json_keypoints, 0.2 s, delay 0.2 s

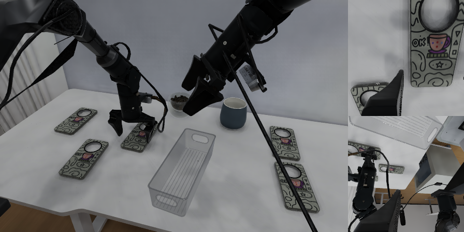R 275 -12 285, -14 57 -81, -97 -23 0, 98. L 430 193 37, 6 0 -100, -8 -100 0, 97. Camera -158 -91 516, 82 21 -54, 25 -97 0
{"right": {"points": [291.3, -80.2, 382.4, 331.9, 2.1, 285.2, 217.2, -25.4, 285.5]}, "left": {"points": [422.8, 193.6, 156.6, 425.7, 134.7, 36.8, 434.7, 251.6, 36.9]}}

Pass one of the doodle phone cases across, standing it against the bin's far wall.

{"right": {"points": [291.3, -80.3, 382.4, 332.2, 2.0, 285.1, 217.1, -25.6, 285.4]}, "left": {"points": [425.6, 194.4, 133.0, 431.6, 133.7, 14.0, 440.3, 251.7, 13.0]}}
